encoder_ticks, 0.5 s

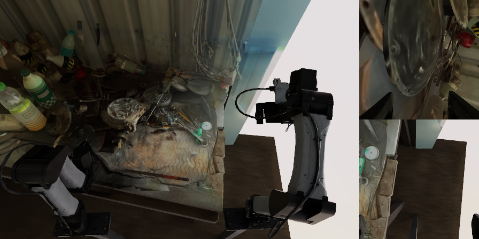R joints -14 77 99 -84 -7 -11, 274 -376 328, 48 0 -88, -2 -100 -1, 98. L joints -3 101 7 68 -22 -105, 324 373 46, 86 32 -41, 35 22 91, 50. Camera -149 -49 940, 56 -1 -83, -3 -100 -1
1890,2921,3174,1091,1973,1925,98,2009,3201,2129,2826,1803,854,50

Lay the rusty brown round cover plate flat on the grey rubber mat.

1890,2921,3174,1091,1973,1925,98,2009,3272,2134,2897,1803,854,50
